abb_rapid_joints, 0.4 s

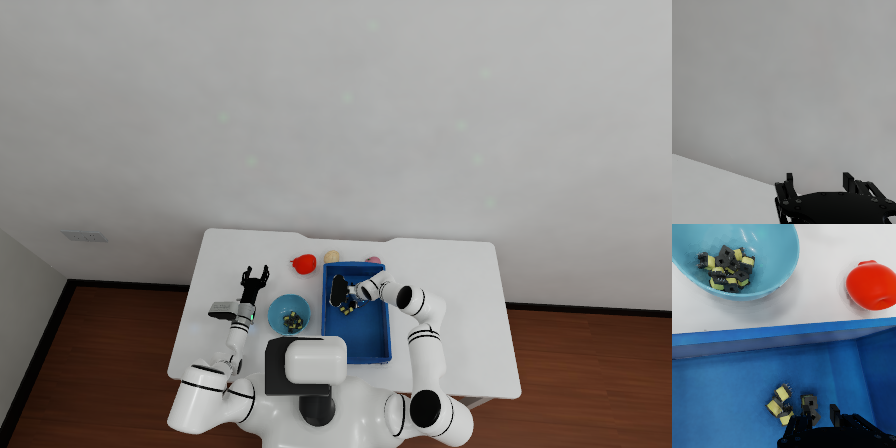R joints 81 103 -15 45 -52 19 -48, 435 -52 63, 26 20 -94, 97 -4 26, 26. L joints -14 -120 118 19 -33 60 -27, 473 277 153, 100 -7 -6, -4 -93 36, 62. Camera -112 -36 1417, 53 4 -84, 8 -100 1
T_ROB_R: MoveAbsJ [81.5,103.4,-15.0,45.1,-52.3,19.3,-48.0], vmax, fine, tool0;
T_ROB_R: g_MoveTo 26.1;
T_ROB_L: MoveAbsJ [-13.9,-119.7,117.9,18.6,-32.7,60.4,-27.1], vmax, fine, tool0;
T_ROB_L: g_MoveTo 62.0;

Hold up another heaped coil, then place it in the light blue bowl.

T_ROB_R: MoveAbsJ [77.3,108.9,-10.9,34.9,-51.4,23.3,-54.3], vmax, fine, tool0;
T_ROB_R: g_MoveTo 26.9;
